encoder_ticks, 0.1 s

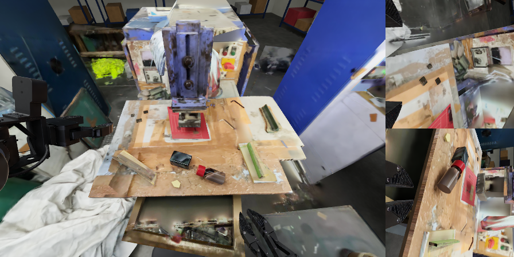R joints 30 -62 55 -128 -13 -16 -49, 212 -120 15, 88 33 -35, 36 -93 2, 19. L joints 2 23 20 -136 6 78 -33, 478 350 116, 78 -18 -60, -23 -97 -2, 105. Camera 151 30 482, 63 0 -78, 0 -100 0
2385,1341,2677,593,1896,1863,1495,19,2066,2312,2272,500,2115,2930,1677,105

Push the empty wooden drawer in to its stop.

2400,1373,2696,639,1940,1845,1525,14,2066,2312,2272,500,2115,2930,1677,105
